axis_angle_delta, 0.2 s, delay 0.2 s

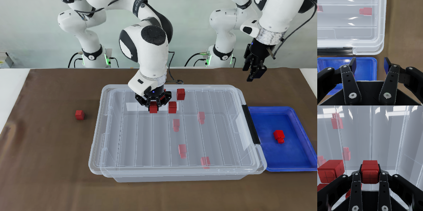R 566 -36 198, 0 0 -100, 0 -100 0, 31. L 482 335 304, 0 0 -100, -100 0 0, 56. Camera 1062 -44 886, -59 4 -80, 2 100 3

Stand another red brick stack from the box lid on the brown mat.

right position: -0.4 -5.5 4.6; gripper: 0.0
left rotation: 0.82 0.30 -0.48 0.1; gripper: 5.6
